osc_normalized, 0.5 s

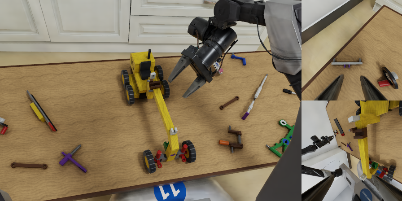R 331 -31 495, -48 72 -50, -14 -63 -77, 76. L 328 543 346, 21 15 -97, 66 -75 2, 36. Camera -39 181 992, 54 -20 -81, -19 -97 12

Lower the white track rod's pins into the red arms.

[0.000, 0.000, 0.000, 0.000, 0.000, 0.000, -0.64, -0.016, 0.069, -0.017, 0.045, -0.002, -0.003, 0.23]
